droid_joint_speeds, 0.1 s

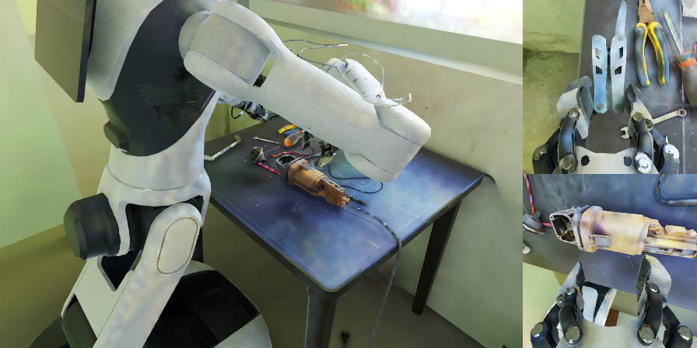R joints -30 -40 21 -110 -1 49 68, 349 -132 125, 2 28 -96, 7 -96 -28, 71. L joints 78 -61 -66 -96 60 26 -37, 502 278 67, 76 4 -65, 5 -100 -1, 41. Camera -336 -725 649, 53 65 -55, 77 -64 0

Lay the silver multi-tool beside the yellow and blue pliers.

[0.01, -0.07, -0.02, 0.03, -0.02, 0.28, -0.01, 0.40, -0.01, -0.08, 0.03, 0.19, 0.00, -0.06, 0.16, 1.00]
